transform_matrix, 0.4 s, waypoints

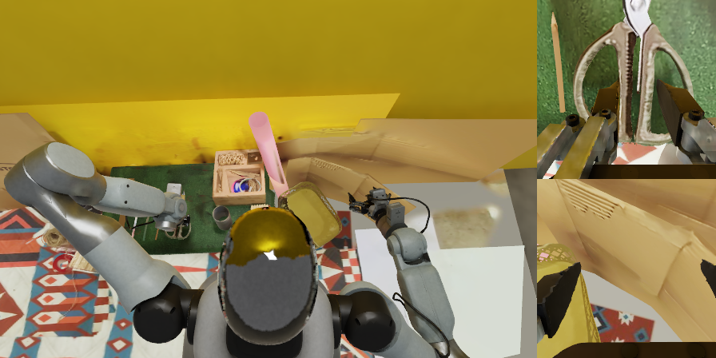R 416 -335 148, 77 21 -60, 27 -96 1, 92. L 292 327 52, 9 14 -99, 0 -99 -14, 29. Camera -2 6 1232, 38 0 -92, 3 -100 2
right matrix: 0.572 0.270 0.774 0.416 0.167 -0.963 0.212 -0.335 0.803 0.008 -0.596 0.148; gripper: 0.092
left matrix: 0.996 -0.001 0.088 0.292 -0.014 -0.990 0.141 0.327 0.087 -0.142 -0.986 0.052; gripper: 0.029

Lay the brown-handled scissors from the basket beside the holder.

left matrix: 0.996 0.010 0.087 0.293 -0.003 -0.989 0.146 0.327 0.087 -0.146 -0.985 0.029; gripper: 0.000
